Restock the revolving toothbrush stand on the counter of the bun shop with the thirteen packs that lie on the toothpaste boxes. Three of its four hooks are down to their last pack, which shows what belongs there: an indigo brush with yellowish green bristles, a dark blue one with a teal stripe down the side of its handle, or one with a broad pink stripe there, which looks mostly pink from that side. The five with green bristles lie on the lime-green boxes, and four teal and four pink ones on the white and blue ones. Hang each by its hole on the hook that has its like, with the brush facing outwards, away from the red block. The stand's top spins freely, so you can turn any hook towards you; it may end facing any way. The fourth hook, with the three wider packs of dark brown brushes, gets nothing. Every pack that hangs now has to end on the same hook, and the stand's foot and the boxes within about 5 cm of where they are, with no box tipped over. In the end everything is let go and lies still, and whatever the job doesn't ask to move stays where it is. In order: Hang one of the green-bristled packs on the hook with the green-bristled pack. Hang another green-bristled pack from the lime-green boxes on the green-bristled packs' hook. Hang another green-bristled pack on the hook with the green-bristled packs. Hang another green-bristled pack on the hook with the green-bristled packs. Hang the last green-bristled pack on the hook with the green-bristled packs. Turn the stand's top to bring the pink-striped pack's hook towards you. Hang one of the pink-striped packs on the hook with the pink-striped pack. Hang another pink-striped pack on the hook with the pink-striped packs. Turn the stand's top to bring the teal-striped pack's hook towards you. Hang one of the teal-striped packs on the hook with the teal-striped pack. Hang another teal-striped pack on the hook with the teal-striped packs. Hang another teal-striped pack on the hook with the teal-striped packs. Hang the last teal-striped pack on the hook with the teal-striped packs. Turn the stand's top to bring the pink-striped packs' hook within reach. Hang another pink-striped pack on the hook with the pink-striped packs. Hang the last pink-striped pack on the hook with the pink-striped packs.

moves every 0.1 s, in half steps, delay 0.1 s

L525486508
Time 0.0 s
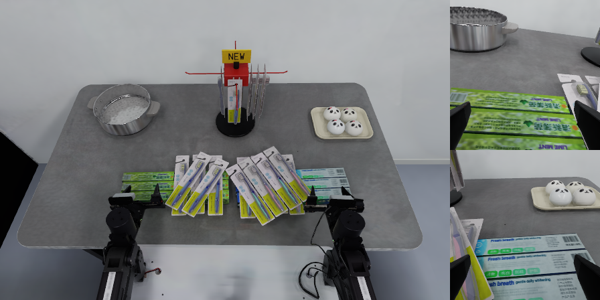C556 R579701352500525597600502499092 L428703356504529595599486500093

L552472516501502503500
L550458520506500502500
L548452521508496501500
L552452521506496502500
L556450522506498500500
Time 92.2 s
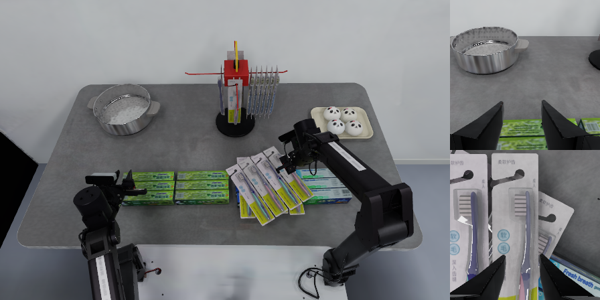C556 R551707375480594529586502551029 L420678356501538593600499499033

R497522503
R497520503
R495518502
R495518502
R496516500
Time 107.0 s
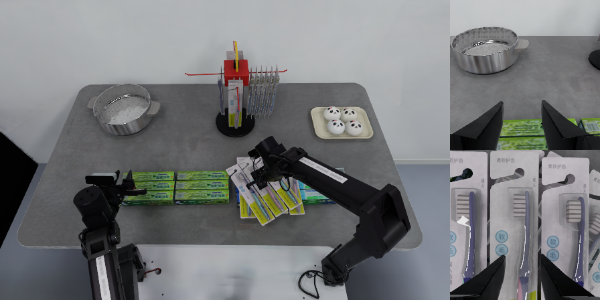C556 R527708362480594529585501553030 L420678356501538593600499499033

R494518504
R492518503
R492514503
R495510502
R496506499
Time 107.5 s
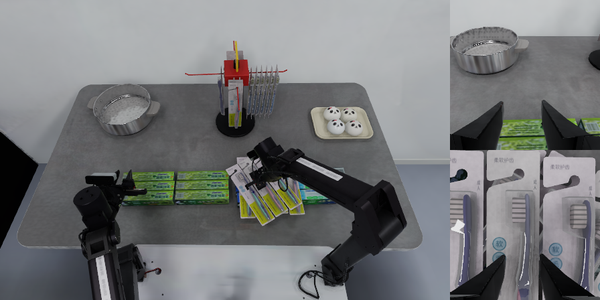C556 R527711363480594529585501553030 L420678356501538593600499499033

R496506499497498501470
R496504499497498501470
R496504499499500502480
R499504497499500502480
R498502499500500500480
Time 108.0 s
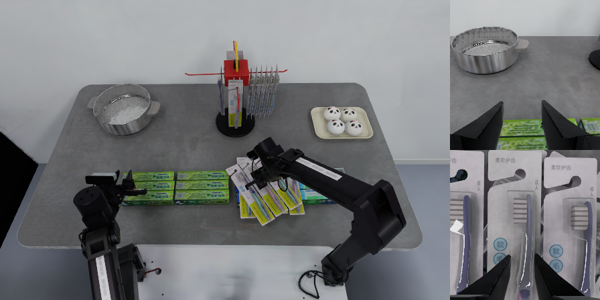C556 R526711363480594529585501553020 L420678356501538593600499499033

hold
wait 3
R496462500504502501490
R492424503507504503490
R487402510521512506490
R486402514529518507490
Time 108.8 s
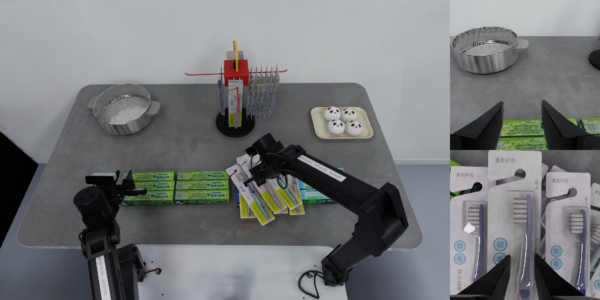C556 R524703364478592533585501553020 L420678356501538593600499499033

R485416516534522507490
R484420519538524508490
R483428521537524510490
R482430523539524511490
R484436524540524512490
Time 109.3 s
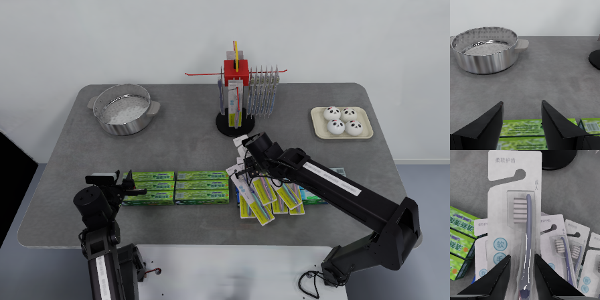C556 R519686366479579558591494541020 L420678356501538593600499499033

R482438523540524514490
R484446524540524514490
R484450524540524514490
R484456524540524514490
R482460523540524514490
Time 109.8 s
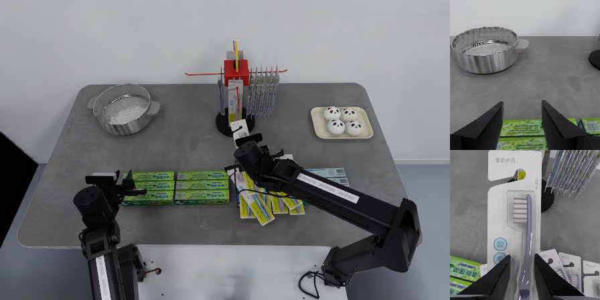C556 R513675370484557581596492525020 L420678356501538593600499499033

R483472521540524514490
R484478519540524514490
R490484524530520512490
R498488527520514508490
R503492525513510505490
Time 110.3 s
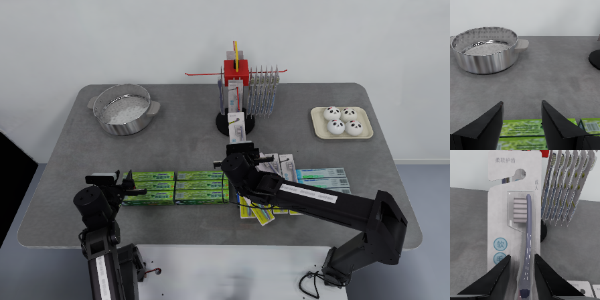C556 R508673375493533594600495509020 L420678356501538593600499499033

R503494520509508504490
R503494519507506503490
R503496519507506503490
R503496519508506501490
R504496517508506501490
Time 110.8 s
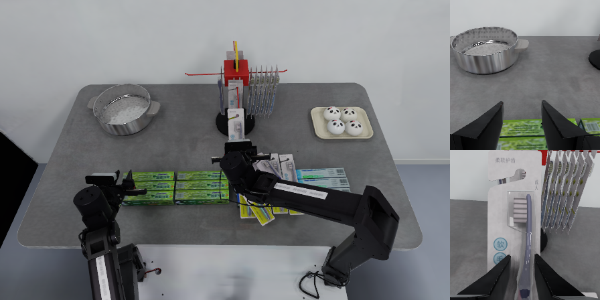C556 R507674379495528596600497506020 L420678356501538593600499499033

R506494511506506502490
R507492505504504501490
R507492503
R507492503
R507492503
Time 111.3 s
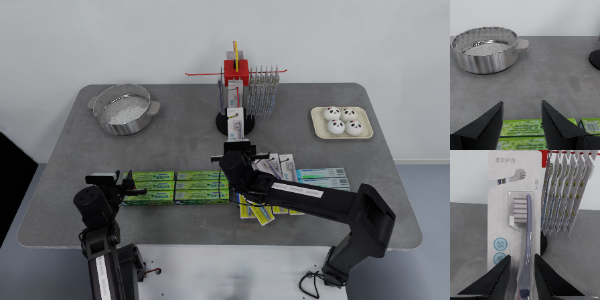C556 R507674380496527596600496506020 L420678356501538593600499499033

R507492503
R506494502
R504494501
R502496501
hold
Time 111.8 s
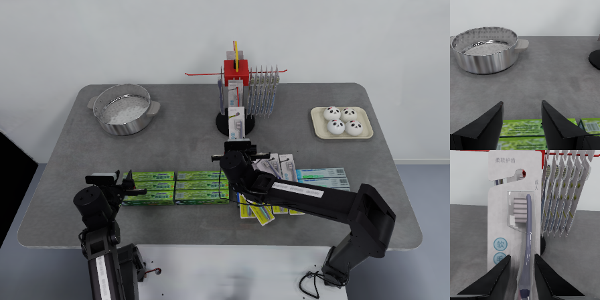C556 R508673380497526597600497504020 L420678356501538593600499499033

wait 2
R505500504
R510502508501496503490
R506504513
R498506516
R494508519
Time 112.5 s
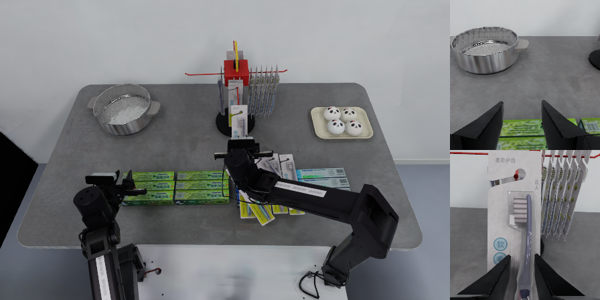C556 R510673382496525597600498504020 L420678356501538593600499499033

R493514523
R491516529
R491518533
R493514540
R491508544
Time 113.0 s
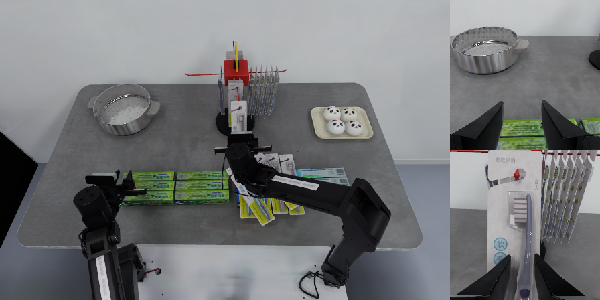C556 R509675389496525597600498504020 L420678356501538593600499499033

R490504546
R490506546
R491512544511496500490
R491518544523496501490
R491516544532496500490
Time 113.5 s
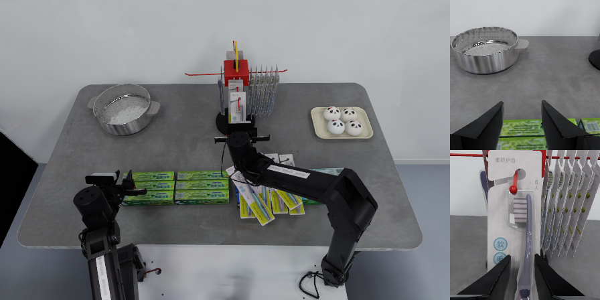C556 R509677400496521598600498504020 L420678356501538593600499499033

R493510545534498501490
R492506542532498502490
R492504536528496500490
R493502527522496500490
R492500514513496499490
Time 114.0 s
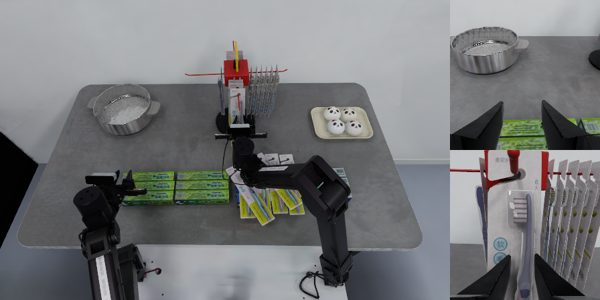C556 R509679410496497600600497503020 L420678356501538593600499499033

R493502512511496500490
R492506514511496500490
R493512517510498497490
R492510514510496497490
R492508514509496499490
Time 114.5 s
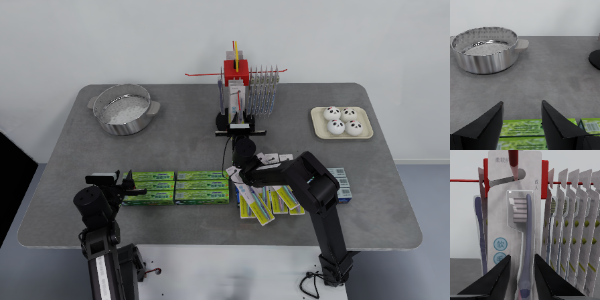C556 R508679413497487599600498503020 L420678356501538593600499499033

R492510514509496499490
R492510510505496498490
R492510503
R494508500
R494510500
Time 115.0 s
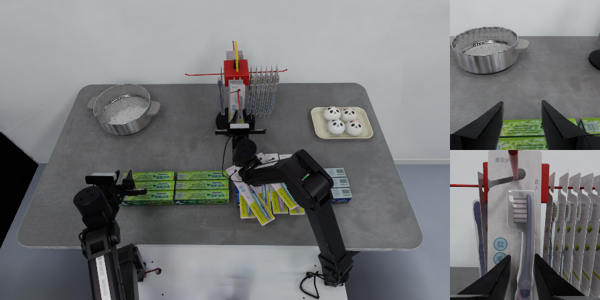C556 R508679416497482598600498503020 L420678356501538593600499499033

R494512500
R496510500
R497508501
R497504501
hold
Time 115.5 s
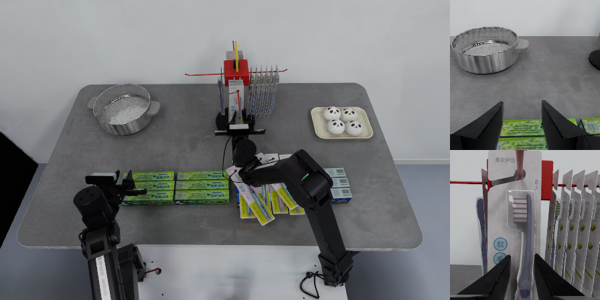C556 R507680416495482598600497505020 L420678356501538593600499499033

hold
hold
R500500500500500500514
R500500500500500500509
R500500500500500500507
hold
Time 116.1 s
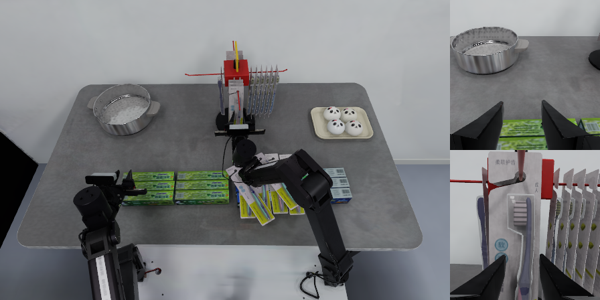C556 R507680416495483598600497505029 L420678356501538593600499499033

hold
hold
R503494471498498499500
R504488441494496500500
R502478436
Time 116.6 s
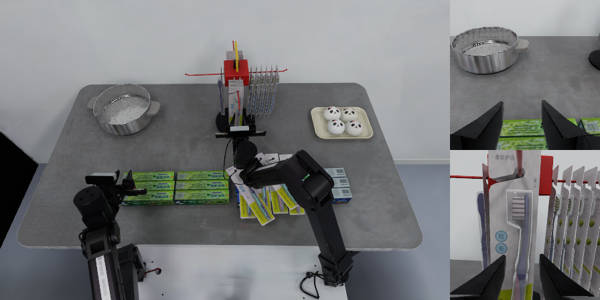C556 R508681413493485599600496506029 L420678356501538593600499499033

R505452439487490501506
R514438439474484496506
R513422434467478497508
R508438432464476494505
R508452432460476493507
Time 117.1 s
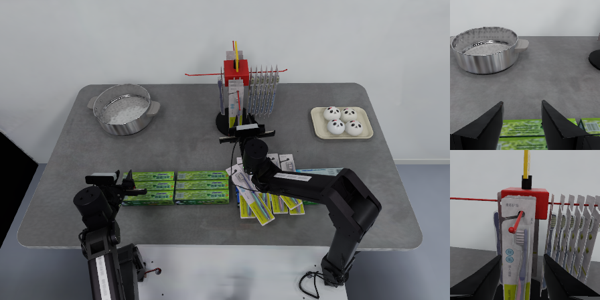C556 R510665397482499598598496518038 L420678356501538593600499499033

R508448432460476493505
R505470455474484496500
R502498479488494497500
R500514496
hold
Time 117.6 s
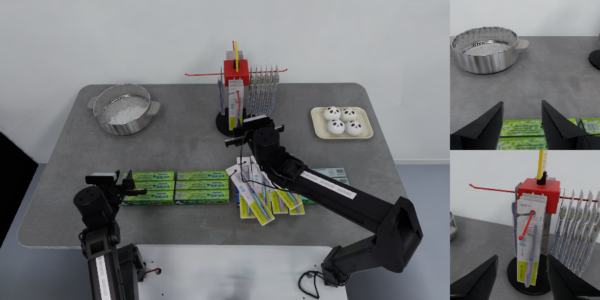C556 R511657387470519594595497531043 L420678356501538593600499499033

R501494498
R501494498
R499494497
R501494498
R501494498
R502496501
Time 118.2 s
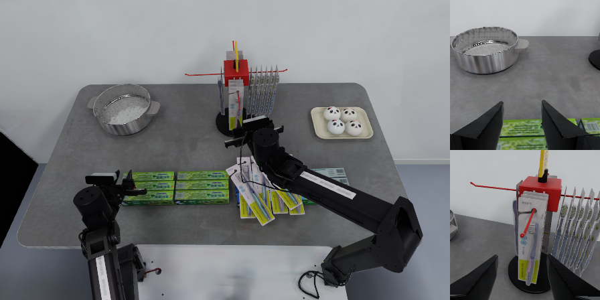C556 R511657387470520593595497531043 L420678356501538593600499499033

hold
hold
R495506528
R489512554
R484516561498498499500
R486510540
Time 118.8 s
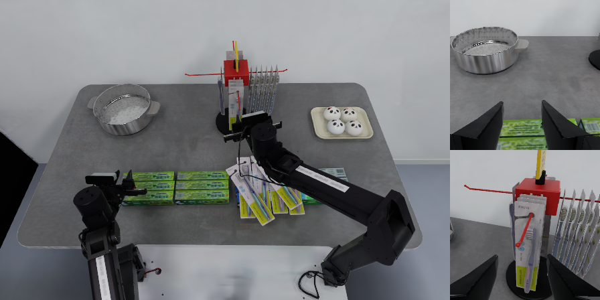C556 R510658393471519594596498529043 L420678356501538593600499499033

R487506532500496500487
R489506532501496498487
R489510532501498498492
R490508526
R490506520
